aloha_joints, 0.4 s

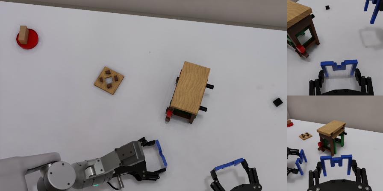R joints 28 79 -92 -130 41 -25 -38, 350 -131 129, 86 47 -18, 48 -88 0, 65. L joints -65 62 112 -111 -53 -4 2, 369 34 41, 41 -76 -50, -88 -47 0, 65. Camera 188 36 993, 33 5 -94, 16 -99 0
[-1.137, 1.077, 1.956, -1.946, -0.933, -0.078, 0.027, 0.90, 0.496, 1.375, -1.604, -2.275, 0.713, -0.442, -0.657, 0.90]

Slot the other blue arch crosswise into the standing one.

[-1.126, 1.066, 1.959, -1.930, -0.927, -0.089, 0.030, 0.33, 0.496, 1.375, -1.604, -2.275, 0.713, -0.442, -0.657, 0.34]
